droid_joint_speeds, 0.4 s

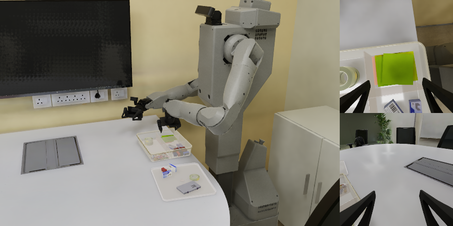R joints 12 -34 7 99 -29 3 34, 536 -222 146, 71 70 -9, 70 -71 -1, 74. L joints 46 36 -89 -113 27 51 26, 322 -97 83, -9 -48 -88, -99 10 5, 87. Camera 973 1693 888, -33 -88 -34, -94 35 0

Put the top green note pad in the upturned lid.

[0.00, 0.00, 0.00, 0.00, 0.00, 0.00, 0.00, 0.18, 0.04, -0.13, -0.13, 0.11, 0.05, 0.05, -0.07, 0.03]
